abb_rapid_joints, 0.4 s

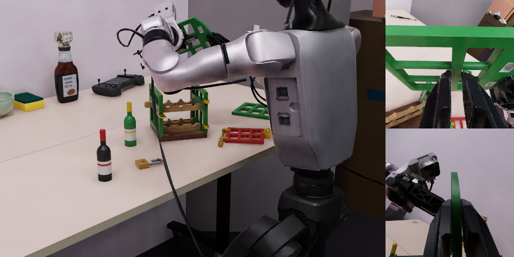R joints -15 -4 6 -22 6 -13 26, 301 -34 259, 60 56 57, 53 -81 24, 9. L joints -68 52 -28 4 -91 49 -18, 347 6 244, 35 -91 -23, -82 -42 39, 10. Camera -585 954 466, 66 -68 -32, -72 -69 0
T_ROB_R: MoveAbsJ [-15.2,-3.9,6.0,-21.8,6.0,-13.0,25.8], vmax, fine, tool0;
T_ROB_R: g_MoveTo 8.9;
T_ROB_L: MoveAbsJ [-67.9,51.9,-28.0,3.6,-91.2,49.3,-17.7], vmax, fine, tool0;
T_ROB_L: g_MoveTo 9.9;

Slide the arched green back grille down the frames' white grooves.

T_ROB_R: MoveAbsJ [-15.2,-4.0,6.1,-21.7,6.0,-13.0,25.8], vmax, fine, tool0;
T_ROB_R: g_MoveTo 0.0;
T_ROB_L: MoveAbsJ [-67.5,52.1,-27.7,3.2,-91.5,49.2,-17.2], vmax, fine, tool0;
T_ROB_L: g_MoveTo 24.9;
